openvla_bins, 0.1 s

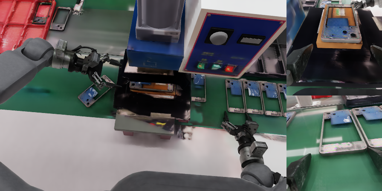R 401 76 925, 7 -68 73, 100 7 -3, 87. L -80 -72 803, 92 23 30, -9 90 -42, 88. Camera 878, 0 -42 -91

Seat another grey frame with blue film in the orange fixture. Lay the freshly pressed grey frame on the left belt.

128 126 128 128 128 128 253 131 130 129 127 128 129 254
